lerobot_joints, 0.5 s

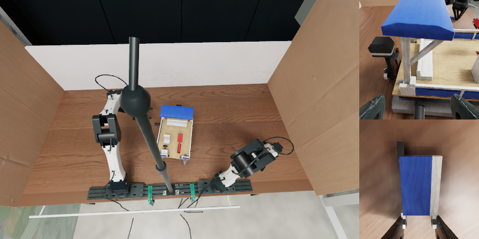R joints -64 94 46 -40 -1 -22, 112 -479 17, 2 -2 -100, -67 -74 0, 29. L joints 2 129 108 -91 70 114, 393 106 192, -9 -94 -32, -99 10 -1, 62. Camera -149 -35 1010, 51 -3 -86, -5 -100 0
{"right_j1.pos": -64.3, "right_j2.pos": 94.2, "right_j3.pos": 46.1, "right_j4.pos": -40.0, "right_j5.pos": -1.1, "right_j6.pos": -22.1, "right_grip.pos": 30, "left_j1.pos": 2.3, "left_j2.pos": 128.6, "left_j3.pos": 108.1, "left_j4.pos": -91.4, "left_j5.pos": 70.3, "left_j6.pos": 113.8, "left_grip.pos": 65}

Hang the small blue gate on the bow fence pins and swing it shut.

{"right_j1.pos": -59.9, "right_j2.pos": 84.5, "right_j3.pos": 49.5, "right_j4.pos": -49.6, "right_j5.pos": 0.3, "right_j6.pos": -23.3, "right_grip.pos": 0, "left_j1.pos": -1.5, "left_j2.pos": 109.2, "left_j3.pos": 89.4, "left_j4.pos": -77.2, "left_j5.pos": 61.9, "left_j6.pos": 88.2, "left_grip.pos": 26}
